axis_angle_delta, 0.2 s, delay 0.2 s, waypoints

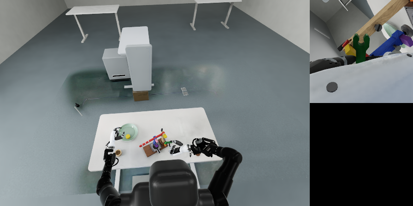R 414 -90 186, 79 59 -14, -47 45 -76, 12, tips -26 120 184, -32 160 204, -38 125 157, -59 130 148, -79 136 140. L 556 316 178, 59 -81 -5, 79 56 26, 41, tips 9 111 197, 11 185 203, 23 127 151, 45 133 146, 66 138 140. Camera -45 34 1238, 65 -2 -76, -5 -100 -2

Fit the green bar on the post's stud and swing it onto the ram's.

right position: 0.5 2.0 -1.0; rotation: 0.79 0.09 -0.60 8.6; gripper: 0.0; thumb: 0.0 0.0 0.0; little: 0.0 0.0 0.0
left position: -0.1 0.1 0.0; rotation: 0.35 -0.10 0.93 0.3; gripper: 4.5; thumb: 0.0 0.1 0.0; index: 0.0 -0.1 0.0
